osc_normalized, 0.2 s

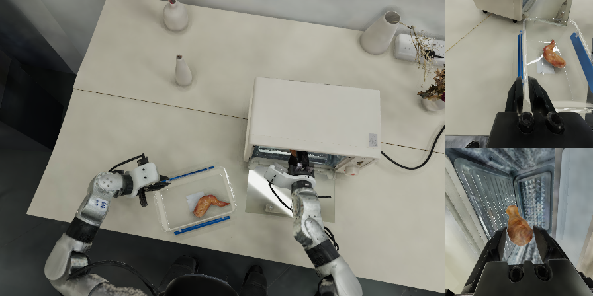R 430 -153 96, 92 18 -36, 39 -14 91, 41. L 288 169 61, 33 -69 -64, -88 -47 4, 7. Camera 157 -8 928, 28 6 -96, 20 -98 0

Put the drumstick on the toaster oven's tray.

[0.050, 0.002, -0.014, -0.002, 0.004, -0.002, 1.00, 0.000, 0.000, 0.000, 0.000, 0.000, 0.000, 1.00]
